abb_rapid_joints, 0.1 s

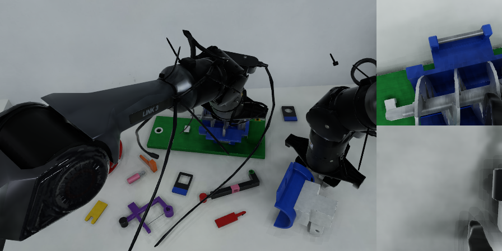R joints 23 113 -61 -23 38 85, 349 -211 17, 18 -17 -97, -72 -69 -1, 30. L joints -41 131 -107 18 41 -29, 455 -45 93, 53 -15 -83, -37 -93 -6, 3. Camera -12 20 547, 69 4 -72, 0 -100 -5
T_ROB_R: MoveAbsJ [23.0,112.7,-60.5,-23.4,37.9,85.2], vmax, fine, tool0;
T_ROB_R: g_MoveTo 30.1;
T_ROB_L: MoveAbsJ [-40.7,130.7,-107.2,17.9,41.1,-29.0], vmax, fine, tool0;
T_ROB_L: g_MoveTo 2.8;

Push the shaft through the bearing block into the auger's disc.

T_ROB_R: MoveAbsJ [22.5,113.0,-60.3,-24.3,37.6,85.2], vmax, fine, tool0;
T_ROB_R: g_MoveTo 29.3;
T_ROB_L: g_MoveTo 0.0;
